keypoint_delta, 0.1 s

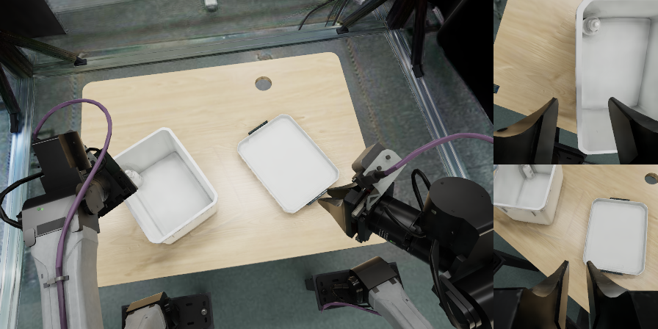R 138 520 132, -68 43 59, 68 7 73, 19. L -274 643 170, -23 87 43, 79 -9 60, 55. Camera 826, 0 94 34, 100 0 0

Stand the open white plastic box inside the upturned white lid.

R513495473493496495497493504 L500500500496500497504500503
